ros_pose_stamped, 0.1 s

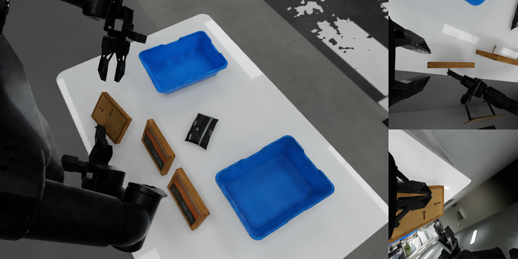R 150 173 49, 28 94 -18, 59 -2 81, 6. L 257 281 137, -56 -46 -69, -73 -14 67, 55. Camera 203 -455 934, 24 43 -87, 87 -50 -1
right_pose: {position: {x: 0.1500, y: 0.1728, z: 0.0494}, orientation: {x: -0.330, y: -0.693, z: -0.633, w: 0.102}}
right_gripper: {position: 0.0062}
left_pose: {position: {x: 0.2572, y: 0.2810, z: 0.1367}, orientation: {x: 0.747, y: -0.537, z: -0.100, w: 0.379}}
left_gripper: {position: 0.0547}

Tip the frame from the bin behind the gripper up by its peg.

right_pose: {position: {x: 0.1516, y: 0.1722, z: 0.0499}, orientation: {x: -0.320, y: -0.690, z: -0.644, w: 0.087}}
right_gripper: {position: 0.0000}
left_pose: {position: {x: 0.2575, y: 0.2811, z: 0.1369}, orientation: {x: 0.747, y: -0.537, z: -0.100, w: 0.380}}
left_gripper: {position: 0.0549}
